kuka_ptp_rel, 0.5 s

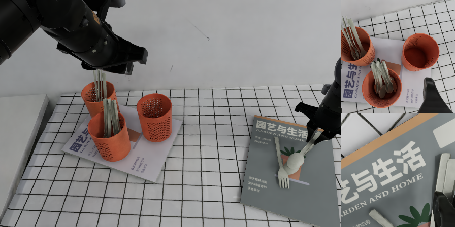R joints -6 114 -78 0 58 44, 381 -327 47, -1 -1 -100, -74 -67 1, 9. L joints -30 91 -99 7 68 -13, 372 126 305, 54 -16 -83, -27 -96 1, 26. Camera 2 24 580, 67 3 -74, 0 -100 -4

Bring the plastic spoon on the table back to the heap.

R: PTP_REL {A1 0.02, A2 0.12, A3 -0.12, A4 0.02, A5 0.02, A6 0.03}
R: GRIP(0.0)
L: GRIP(26.7)
